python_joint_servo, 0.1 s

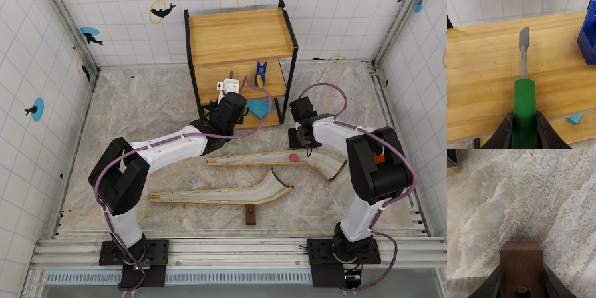R joints 18 101 57 -26 10 14, 363 -225 31, 37 -7 -93, 1 -100 8, 30. L joints -46 104 71 1 -36 -18, 423 18 194, 91 -8 -41, -10 -99 -3, 18. Camera -179 5 951, 49 3 -87, 0 -100 -4
right.servo_j([0.307, 1.768, 0.997, -0.455, 0.166, 0.246])
right.gripper.move(0.030)
left.servo_j([-0.811, 1.808, 1.242, 0.025, -0.627, -0.306])
left.gripper.move(0.018)

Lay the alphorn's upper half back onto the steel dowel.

right.gripper.move(0.016)
left.servo_j([-0.774, 1.909, 1.347, 0.101, -0.630, -0.280])
left.gripper.move(0.004)
